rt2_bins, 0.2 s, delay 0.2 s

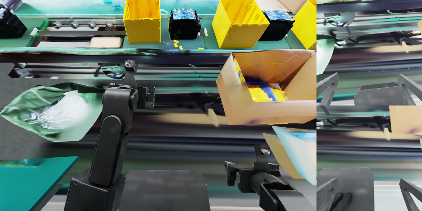R 268 -248 154, 56 -2 -83, -3 -100 0, 99. L 501 110 241, 63 -7 -77, -11 -99 0, 99. Base. Camera 217 27 667, 48 0 -88, -1 -100 -1

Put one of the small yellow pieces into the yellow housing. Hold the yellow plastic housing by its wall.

0 128 128 128 128 128 128 2 128 128 128 128 128 128 2 136 128 129
